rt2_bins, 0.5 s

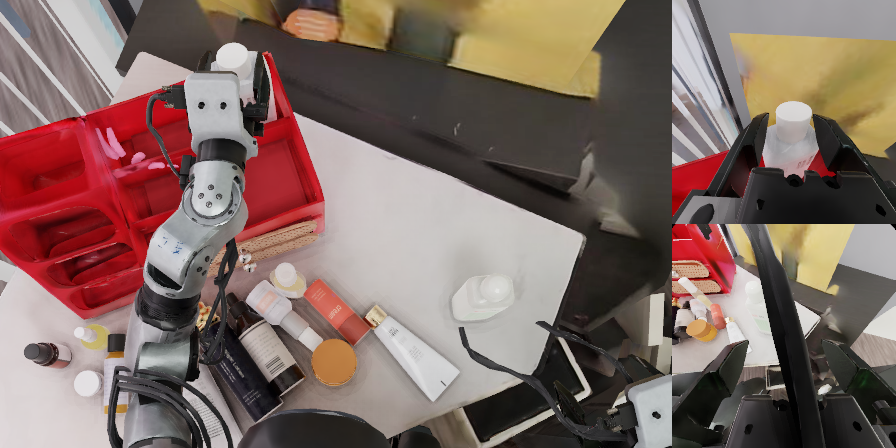R 176 -276 188, 75 33 -58, 37 -93 -5, 82. L 470 136 279, 99 2 -13, 2 -100 1, 49. Camera 119 1 952, 26 2 -97, 7 -100 0

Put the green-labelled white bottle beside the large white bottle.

0 148 159 118 145 80 145 45 86 136 138 130 128 120 100
